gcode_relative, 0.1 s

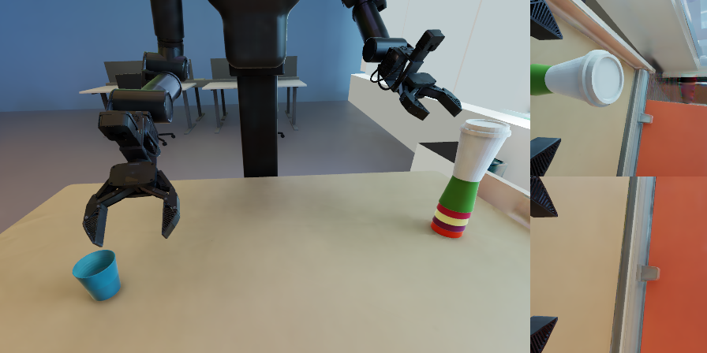R 484 -226 172, 81 12 -57, 15 -99 2, 103. L 187 480 298, 84 22 -50, 26 -97 1, 103. Camera 806 -2 466, -89 2 -45, 3 100 -3

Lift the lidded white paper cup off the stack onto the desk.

T2 G91 G1 X7.7 Y7.2 Z-7.7
